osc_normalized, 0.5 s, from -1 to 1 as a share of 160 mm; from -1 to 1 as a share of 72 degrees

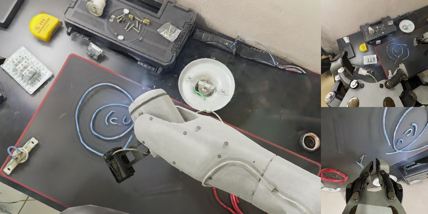R 353 92 65, 5 7 -100, 54 84 8, 7. L 355 449 288, 76 -31 -57, -38 -92 -1, 121. Camera 197 6 955, 25 12 -96, 43 -90 0

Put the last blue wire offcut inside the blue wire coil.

[-0.040, -0.449, -0.194, -0.044, 0.029, 0.332, 0.89, 0.000, 0.000, 0.000, 0.000, 0.000, 0.000, -1.00]
